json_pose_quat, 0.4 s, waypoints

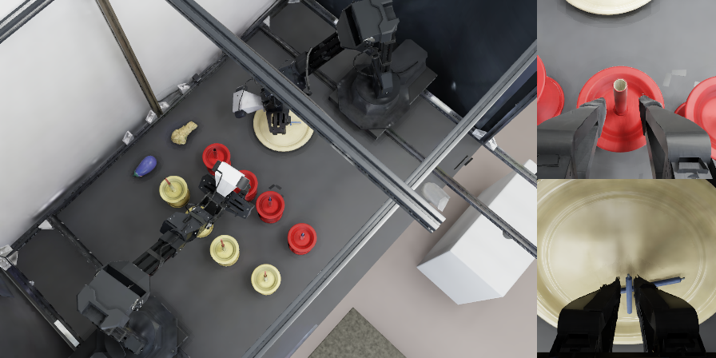R 140 -236 22, -13 -11 -99, 68 -73 0, 10. L 78 -1 101, 12 -73 -68, -99 -16 0, 26. Camera -250 230 1462, 20 -20 -96, -72 -69 0
{"right": {"position": [0.140, -0.236, 0.022], "rotation": [0.029, 0.927, 0.365, -0.079], "gripper": 0.010}, "left": {"position": [0.078, -0.001, 0.101], "rotation": [0.262, 0.699, -0.591, 0.306], "gripper": 0.026}}

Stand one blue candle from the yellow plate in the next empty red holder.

{"right": {"position": [0.136, -0.239, 0.020], "rotation": [0.031, 0.925, 0.368, -0.083]}, "left": {"position": [0.078, -0.004, 0.105], "rotation": [0.263, 0.696, -0.591, 0.311]}}
